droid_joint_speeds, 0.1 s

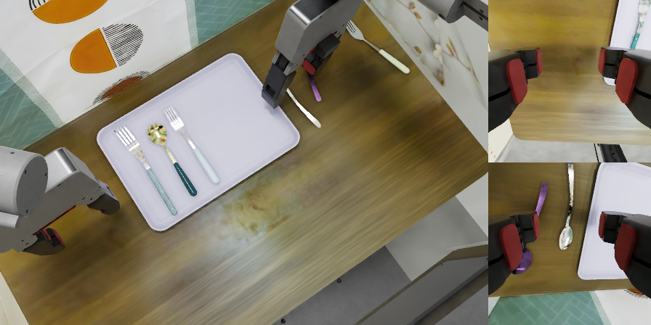R joints 13 104 73 27 -148 -79 -6, 518 -202 50, -3 20 -98, -13 97 20, 106. L joints -47 82 -142 75 38 81 -49, 493 318 108, 0 0 -100, 0 -100 0, 106. Camera 222 128 1032, 20 -14 -97, -56 -83 0

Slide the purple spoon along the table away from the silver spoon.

[-0.05, 0.02, 0.00, -0.02, 0.00, 0.03, 0.02, 0.00, 0.00, 0.00, 0.00, 0.00, 0.00, 0.00, 0.00, 0.00]
